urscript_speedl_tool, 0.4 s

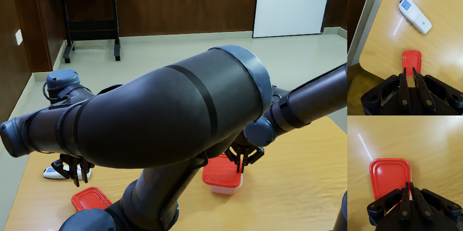R 213 714 869, -1 100 0, 98 1 -20, 8. L -260 653 744, 0 100 0, 77 1 64, 20. Camera 775, 0 51 86, 100 0 0

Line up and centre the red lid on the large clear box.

speedl(in_tool([-0.003, 0.000, -0.048, -0.01, 0.01, 0.00]), a=5) # right
rq_move(255) # right
speedl(in_tool([0.000, 0.000, 0.000, 0.00, 0.00, 0.00]), a=5) # left
rq_move(196) # left
